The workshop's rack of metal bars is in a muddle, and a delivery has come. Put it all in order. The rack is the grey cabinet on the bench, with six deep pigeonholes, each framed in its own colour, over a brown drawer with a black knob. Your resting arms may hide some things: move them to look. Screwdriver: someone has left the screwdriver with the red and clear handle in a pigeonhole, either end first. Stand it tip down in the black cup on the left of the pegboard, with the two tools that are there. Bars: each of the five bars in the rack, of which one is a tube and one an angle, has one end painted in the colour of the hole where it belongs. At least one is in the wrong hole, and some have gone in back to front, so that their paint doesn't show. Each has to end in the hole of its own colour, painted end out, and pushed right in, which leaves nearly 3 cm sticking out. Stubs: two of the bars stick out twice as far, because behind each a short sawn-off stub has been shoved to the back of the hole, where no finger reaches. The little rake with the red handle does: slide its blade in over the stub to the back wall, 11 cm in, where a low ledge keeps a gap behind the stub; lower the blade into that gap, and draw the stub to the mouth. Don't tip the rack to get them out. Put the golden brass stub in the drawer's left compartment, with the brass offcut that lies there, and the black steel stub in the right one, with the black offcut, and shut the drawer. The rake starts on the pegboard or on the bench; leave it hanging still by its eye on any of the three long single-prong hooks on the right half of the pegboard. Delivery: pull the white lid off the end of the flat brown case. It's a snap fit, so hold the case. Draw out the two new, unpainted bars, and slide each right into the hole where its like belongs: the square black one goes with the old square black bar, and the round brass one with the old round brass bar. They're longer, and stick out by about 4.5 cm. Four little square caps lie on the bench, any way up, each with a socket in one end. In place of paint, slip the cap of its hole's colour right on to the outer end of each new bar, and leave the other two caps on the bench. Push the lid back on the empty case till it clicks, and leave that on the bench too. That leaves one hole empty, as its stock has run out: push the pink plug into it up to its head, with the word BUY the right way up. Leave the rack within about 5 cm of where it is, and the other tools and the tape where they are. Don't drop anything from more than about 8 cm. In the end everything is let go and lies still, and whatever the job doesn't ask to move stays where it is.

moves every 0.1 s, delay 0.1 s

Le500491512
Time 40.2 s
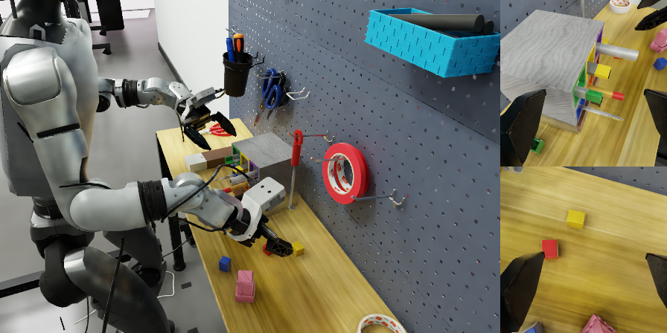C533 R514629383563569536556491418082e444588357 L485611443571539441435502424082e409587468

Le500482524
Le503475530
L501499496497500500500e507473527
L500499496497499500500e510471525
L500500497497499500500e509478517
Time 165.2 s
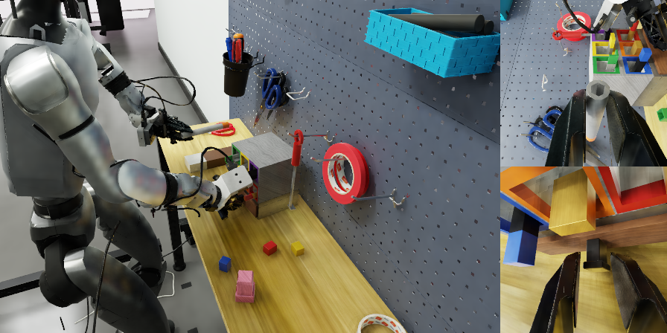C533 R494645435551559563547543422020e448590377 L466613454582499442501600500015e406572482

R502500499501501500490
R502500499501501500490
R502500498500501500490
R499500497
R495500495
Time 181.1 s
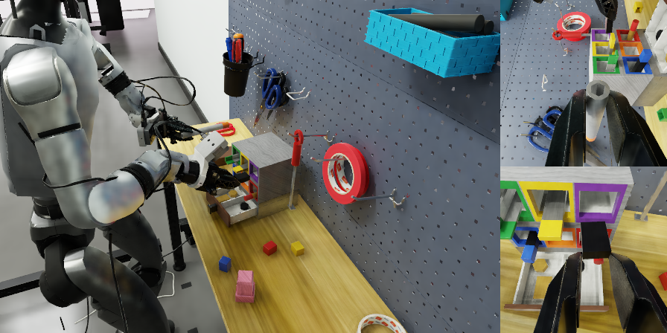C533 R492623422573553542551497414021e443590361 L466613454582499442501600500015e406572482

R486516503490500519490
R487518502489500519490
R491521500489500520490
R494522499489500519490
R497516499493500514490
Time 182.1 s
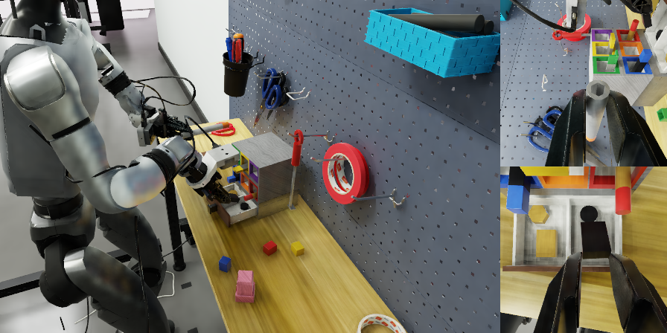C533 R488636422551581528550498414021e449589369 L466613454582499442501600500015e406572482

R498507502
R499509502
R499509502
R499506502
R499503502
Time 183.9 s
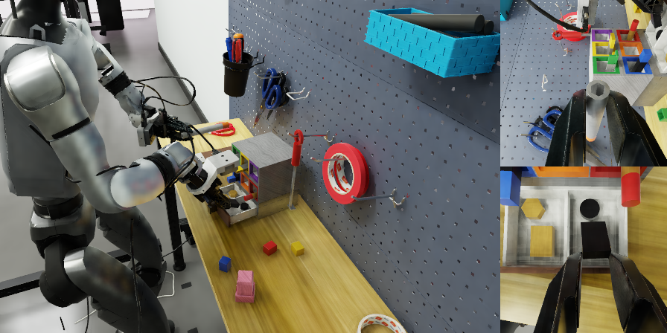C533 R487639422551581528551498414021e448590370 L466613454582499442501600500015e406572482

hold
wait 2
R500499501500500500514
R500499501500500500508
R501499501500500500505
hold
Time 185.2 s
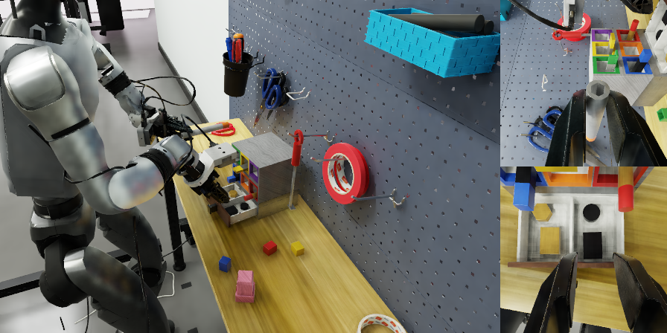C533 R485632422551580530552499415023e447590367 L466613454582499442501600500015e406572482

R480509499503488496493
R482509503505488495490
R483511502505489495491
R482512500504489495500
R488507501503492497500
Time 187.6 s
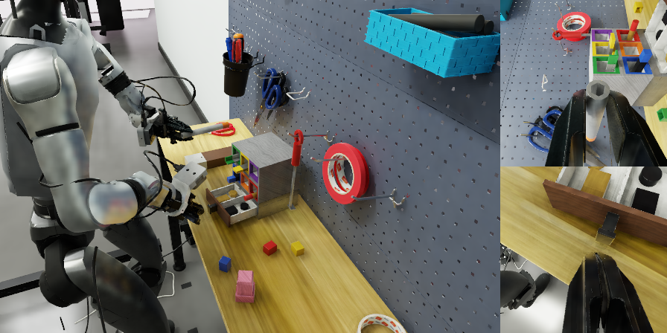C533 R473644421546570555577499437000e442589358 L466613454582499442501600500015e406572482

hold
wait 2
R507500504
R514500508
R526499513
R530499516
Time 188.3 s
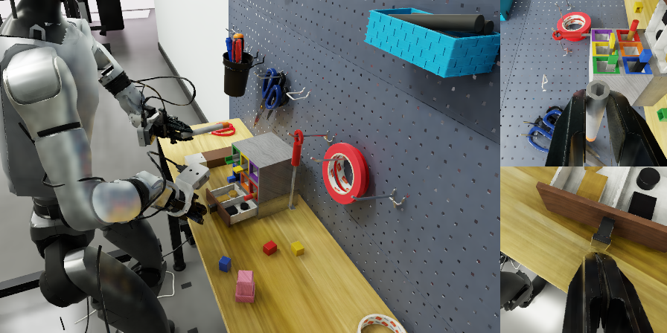C533 R477644423546570555578497438000e444589360 L466613454582499442501600500015e406572482

R525499512
R521500510
R519499510
R520498509
R518497508
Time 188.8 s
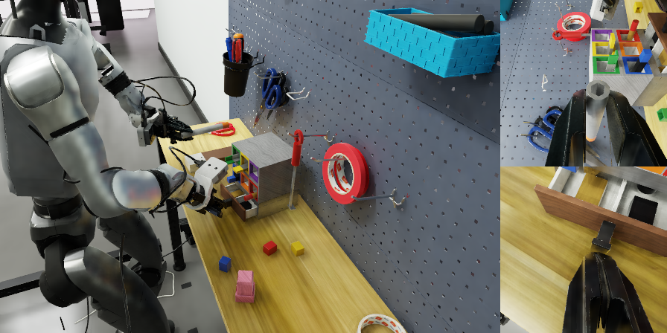C533 R485645428545571554578498438000e449589367 L466613454582499442501600500015e406572482

R515497507
R512497505
R512496505
R512495506
R510495506
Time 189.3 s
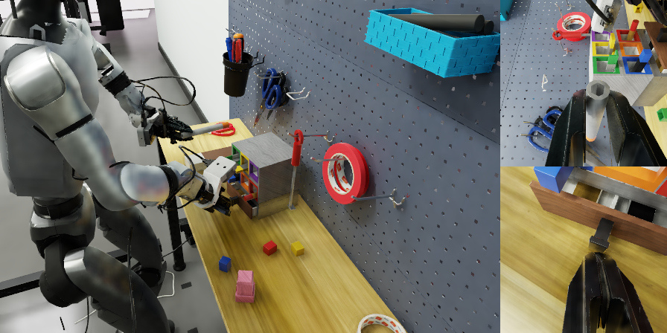C533 R489646430545571554578498438000e451588371 L466613454582499442501600500015e406572482

R511495506
R512494506
R511494506
R508494505
R506494504
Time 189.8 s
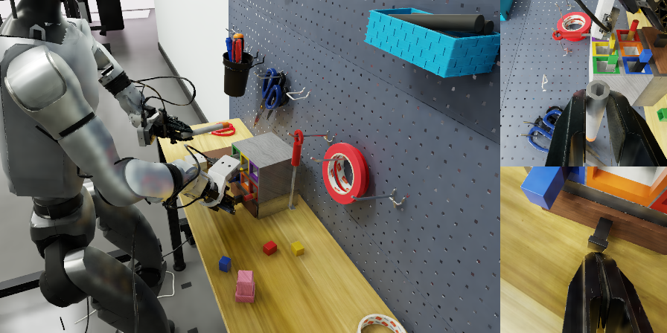C533 R491646431545572554578498438000e452588372 L466613454582499442501600500015e406572482

R506494504
R505494504
R505494504
R505494504
R505494504
R505494504
R505495504
R504496503
R504496502
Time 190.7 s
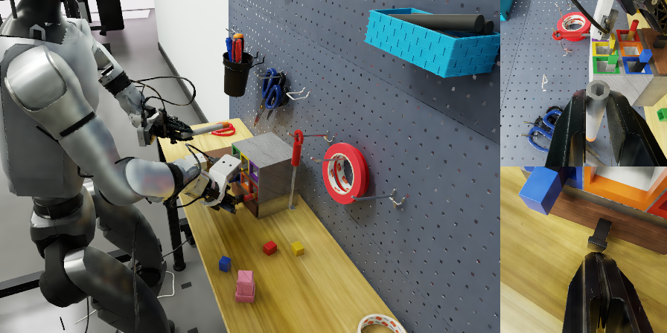C533 R491645431545571554578498437000e453588373 L466613454582499442501600500015e406571482

R504496502
R504496503
R503496503
R504496502
R504496502
R504496503
R504496502
R504496502
R503496503 L501500496494499506490
R503496503 L503500493490499513490
R504496503 L505499491486498517490
R504496502 L506498490485499518490
R504496502 L506498489485499518490
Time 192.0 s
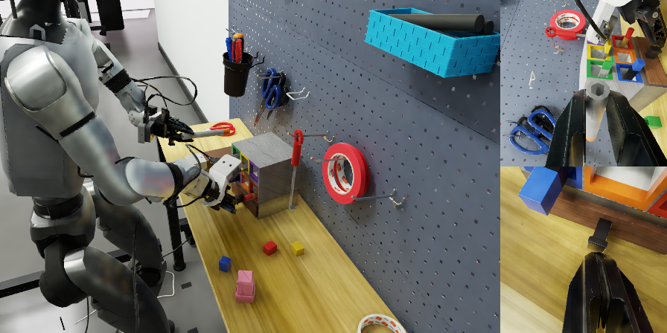C533 R491645431545571554578498437000e453588373 L467613451582506443484598487015e406570482

R504496503 L506498490485499518490
R504496503 L505498490485498518490
R504496502 L505498490485498518490
R504496502 L505497490485498518490
R503496502 L506497490484498518490
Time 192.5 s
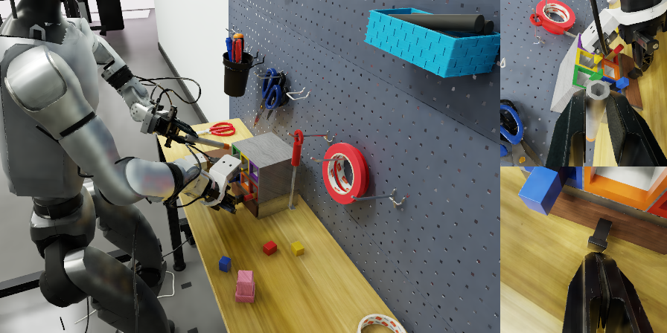C533 R491645431545571554578498437000e453588373 L469613446580516443460586468015e407569483

R503496502 L506497489484499518490
R503496503 L506497489484499518490
R503496503 L505497489485499518490
R504496502 L505497490485498518490
R495496497 L505498490485498518490
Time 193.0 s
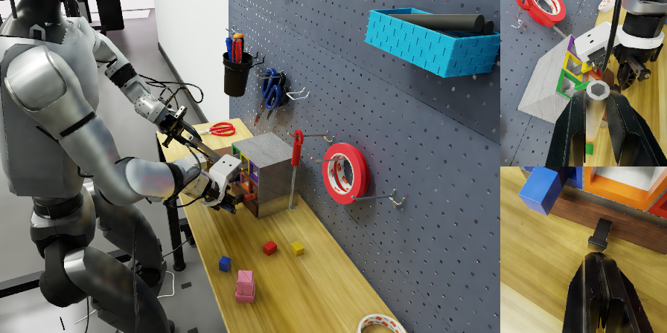C533 R491645431545571554578498437000e452588371 L471612442576525439440563451015e410568484

R486496492 L506498490485498518490
R478491489508499496514 L506498490485498518490
R474489486514498494507 L506497489485498518490
R474483488520498492507 L505497489484499519490
R476479491521497490500 L505497488484499518490
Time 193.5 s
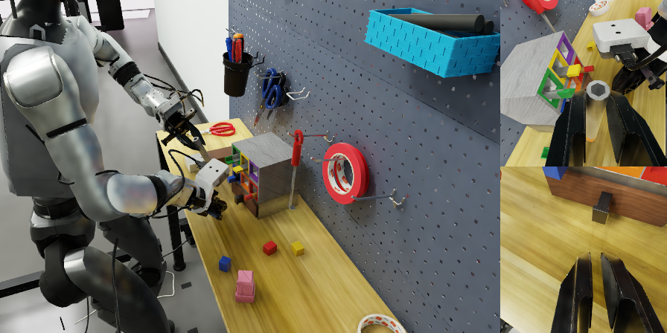C533 R484642425550561562576503436008e445589362 L473611438569532436428533439015e412567484

R476478490521497490508 L506497488484499518490
R476479488521497489506 L506497488485499518490
R474480487521497490508 L506496488485499518490
R474482485520498490506 L505496488485498518490
R474483482520498490508 L505496487484498518490
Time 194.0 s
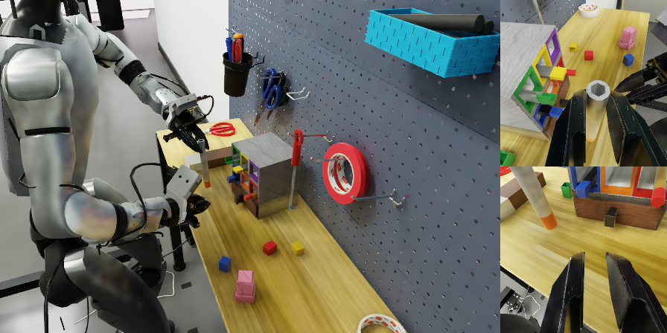C533 R474633419555531577578512439019e433589354 L475611434562536430425499433015e416568484

R475483481520498490506 L505496487484499518490
R475485482518498491509 L506495488485499516490
R478489483515499493506 L506496492488499514490
R481493484512499495500 L506496493490499511490
R486498489506500497500 L505495495493499506490
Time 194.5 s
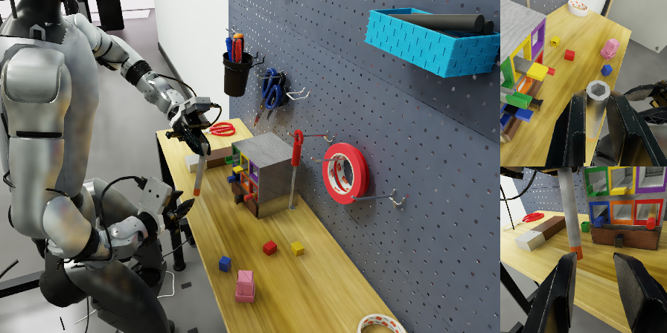C533 R466625414556499583582517445029e426591356 L477611429554536424431469435015e419569483

R490502492 L506494494491499508490
R492504496 L507493491488499512490
R492505498499499503500 L507494493491500510490
R492506498499498503500 L506494494491499509490
R492506499499499503500 L506494493490499510490
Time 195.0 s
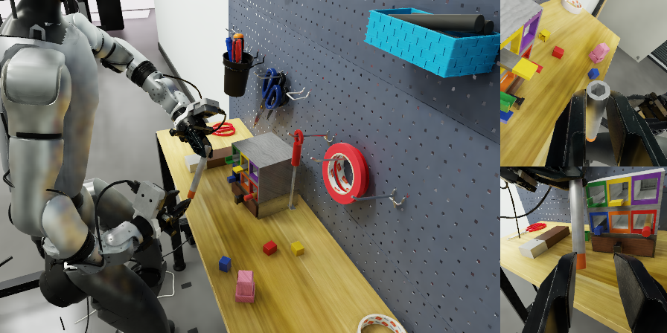C533 R466624412556496582582516445029e425591357 L478610427550536421438451439015e422570482

R492507499498499503500 L506493492490499510490
R492506499499499503500 L507493492490499510490
R492506499499499503500 L507493492489499511490
R492506499499499503500 L507493492489499510490
R492506499498499502500 L506493496493499505490
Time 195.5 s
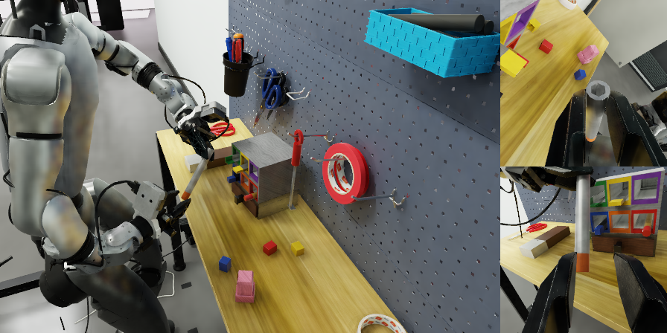C533 R466624412557496582582516445029e425591357 L479610424545533417449433446015e424571480

R492506499498499502500 L505493498496500501490
R492506499498499503500 L504493498
R492506499499498503500 L505493498
R491505500499498503500 L504492498
R491506499499498503500 L504493498
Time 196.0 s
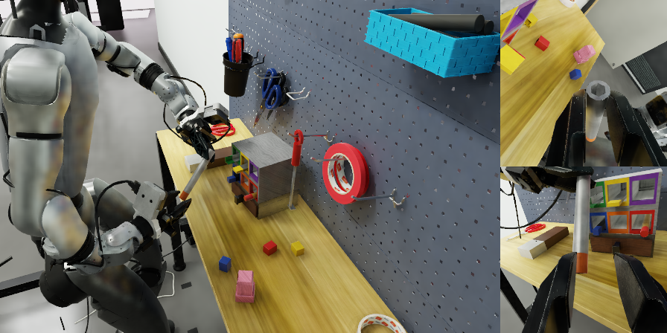C533 R466624412556496582582516445029e425591357 L479610424544533417451431447015e425572480

R492506499498499503500 L504492498
R492506499498499503500 L504493498
R492506500498499503500 L504493498
R490507500498498503500 L504493498
R490507500498498503500 L504493498
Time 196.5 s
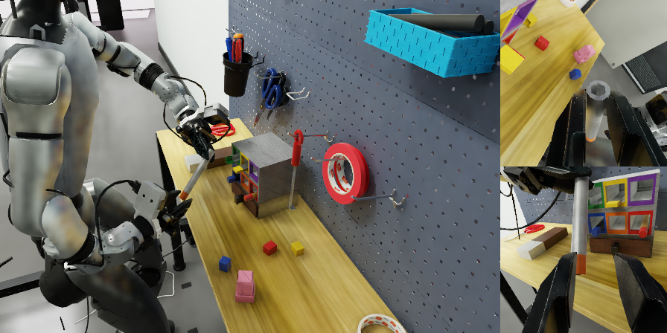C533 R466624412558496582581516444029e425591357 L479610424544533417451431447015e425572480

R490507500499498503500 L504493498
R490507500498498503500 L504493499
R491507499498498503500 L504494499
R491506499499498502500 L503494498
R491507500499498503500 L503495499
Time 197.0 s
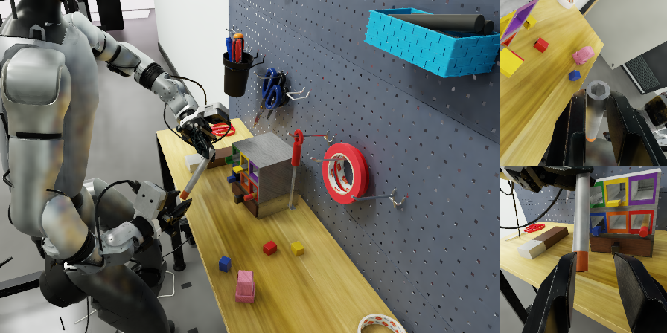C533 R466624412557496582582516444029e425591357 L480610424544532416451431447015e425572480

R491506499498499503500 L503495499
R492505499498499502500 L503495499
R492506500499498503500 L503495499
R490507501499498503500 L503495499
R491506500499498503500 L503495499
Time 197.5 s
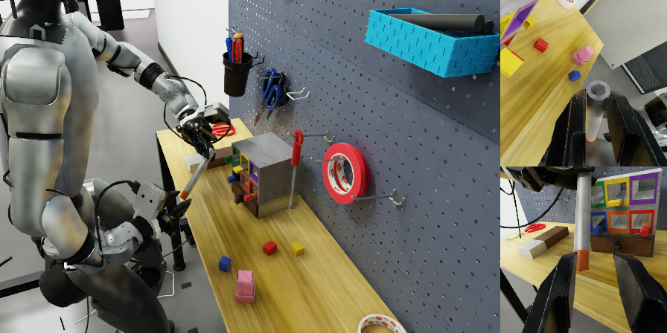C533 R466624412557496582582516445029e425591357 L480610424544532416451431447015e425572480

R492505499498499502500 L503495499
R492505499498499502500 L502496499
R492506500499498503500 L501497499
R490506501499498503500
R491506500499498503500
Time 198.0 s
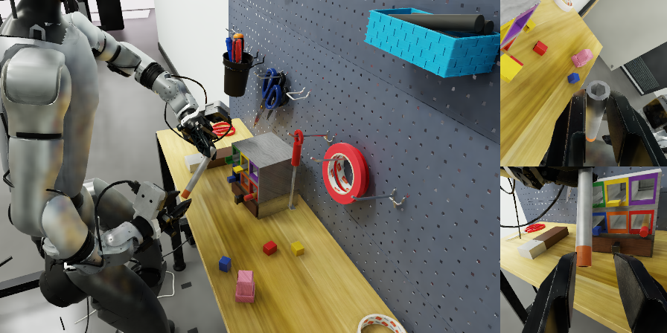C533 R466624412557496582582516445029e425591357 L480608424545531416450431448015e426572480

R492506499498499503500
R491506500498498503500
R491506500499498503500
R491507500499498503500
R491507499498499503500
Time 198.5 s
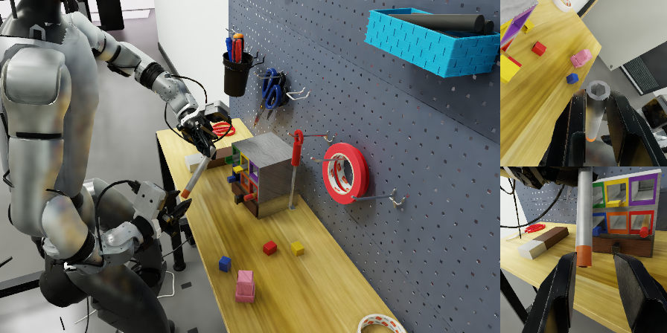C533 R466624412557496582582516445029e425591357 L480608423545530416450431448015e426572480

R492506499498499502500
R492505500499498502500
R490506501499498503500
R491505500499498503500
R492505500499498502500
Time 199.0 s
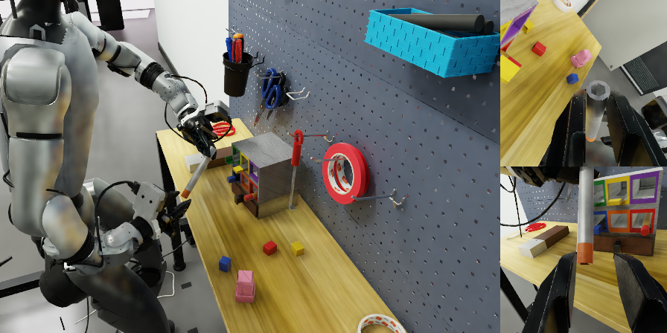C533 R466624412557496582581516444029e425591357 L480608423545530416450431448015e426572480

R491506500499498503500
R491506500498498503500
R492505500499499503500
R492506500499499503500
R491507500498498503500
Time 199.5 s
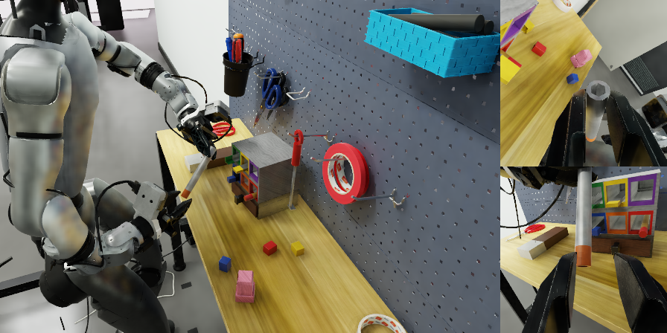C533 R466624412557495582581517444029e425591357 L480608423545531416450431448015e426572480

R491507500498498503500
R491506500498498502500
R491506500499499503500
R491506500499498503500
R491506500499498503500
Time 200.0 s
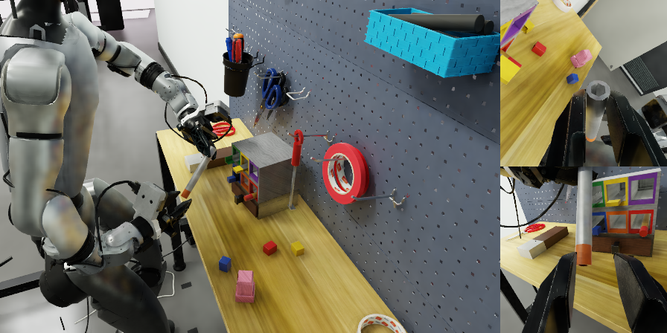C533 R466624412557496582581517444029e425591357 L480608423545531416450431448015e426572480

R491506500498498503500
R492506500498499502500
R491506500498499503500
R490507500498498503500
R490506500499498503500
